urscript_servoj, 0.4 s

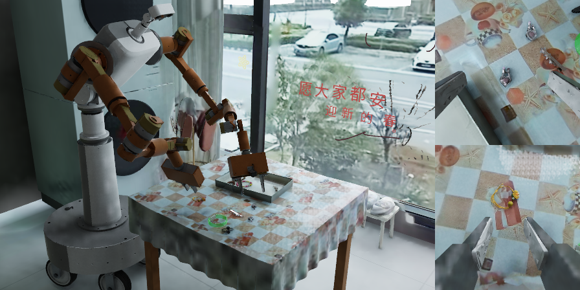R joints 8 46 -1 -110 46 44 14, 323 -144 79, 9 51 -85, 98 -19 -1, 30. L joints -6 90 -28 -60 -32 58 -18, 561 -58 71, 33 -41 -85, -79 -62 -1, 84. Camera 999 -1677 881, -32 88 -34, 94 34 0
servoj([0.1376, 0.8081, -0.0098, -1.9185, 0.7975, 0.7724, 0.2520]) # right
rq_move(164) # right
servoj([-0.1066, 1.5637, -0.4892, -1.0478, -0.5555, 1.0172, -0.3212]) # left
rq_move(0) # left

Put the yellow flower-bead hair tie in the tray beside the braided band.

servoj([0.2356, 0.9981, -0.1026, -1.6530, 1.0191, 0.6673, -0.0081]) # right
rq_move(166) # right
